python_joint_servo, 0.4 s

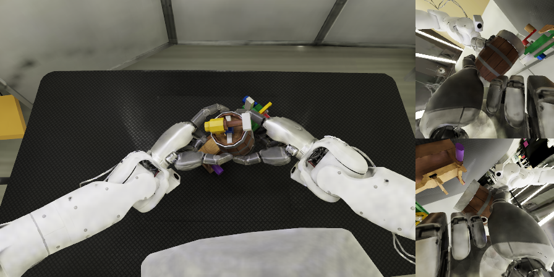R joints 69 -53 1 101 -72 -15 0, 457 -17 176, 2 85 -53, -99 -5 -12, 82, tips -53 -51 202, -51 -148 201, -18 -77 99, 1 -78 93, 19 -85 82. L joints 58 -49 5 96 -61 -29 19, 453 18 203, 8 -97 -21, 99 5 13, 92, tips -63 49 198, -64 156 198, -21 74 101, -1 77 95, 18 83 84. Camera 176 52 786, 42 0 -91, 1 -100 0
right.servo_j([1.198, -0.926, 0.017, 1.766, -1.259, -0.260, -0.008])
right.gripper.move(0.082)
right.move_thumb(-0.053, -0.051, 0.202)
right.move_index(-0.051, -0.148, 0.201)
right.move_middle(-0.018, -0.077, 0.099)
right.move_ring(0.001, -0.078, 0.093)
right.move_little(0.019, -0.085, 0.082)
left.servo_j([1.006, -0.858, 0.083, 1.676, -1.071, -0.502, 0.325])
left.gripper.move(0.092)
left.move_thumb(-0.063, 0.049, 0.198)
left.move_index(-0.064, 0.156, 0.198)
left.move_middle(-0.021, 0.074, 0.101)
left.move_ring(-0.001, 0.077, 0.095)
left.move_little(0.018, 0.083, 0.084)

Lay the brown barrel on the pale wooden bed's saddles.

right.gripper.move(0.040)
right.move_index(-0.051, -0.149, 0.201)
left.servo_j([1.004, -0.877, 0.085, 1.681, -1.064, -0.492, 0.340])
left.gripper.move(0.095)
